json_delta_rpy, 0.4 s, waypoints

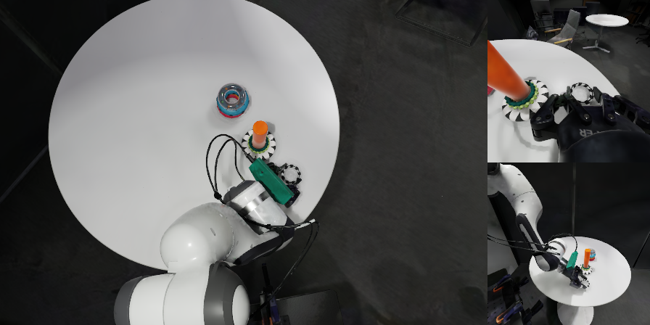R 538 -265 34, 41 -71 -57, -87 -50 -1, 59. Camera 323 -88 1294, 21 -4 -98, -20 -98 -1

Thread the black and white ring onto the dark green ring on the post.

{"arm": {"position": {"x": 30.9, "y": 17.4, "z": 145.1}, "rotation": {"roll": 4.6, "pitch": 3.1, "yaw": 0.1}, "grip": 0.21}}
